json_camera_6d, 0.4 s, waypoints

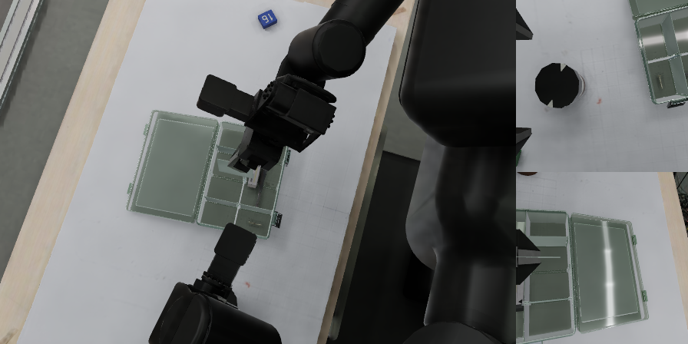R -33 -15 1017, -42 36 83, 24 -84 49, 1. L -72 220 950, 1 20 98, 90 42 -10, 83. Camera 1103, 0 -23 -97
{"right": {"position": [-0.033, -0.015, 1.017], "rotation": [-0.875, -0.403, -0.270, 0.236, -0.840, 0.488], "gripper": 0.001}, "left": {"position": [-0.072, 0.220, 0.950], "rotation": [0.429, -0.886, 0.178, 0.903, 0.418, -0.096], "gripper": 0.083}}

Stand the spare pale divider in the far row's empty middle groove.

{"right": {"position": [-0.034, -0.013, 1.028], "rotation": [-0.900, -0.331, -0.285, 0.228, -0.912, 0.340], "gripper": 0.000}, "left": {"position": [-0.071, 0.225, 0.950], "rotation": [0.437, -0.875, 0.208, 0.900, 0.425, -0.102], "gripper": 0.085}}
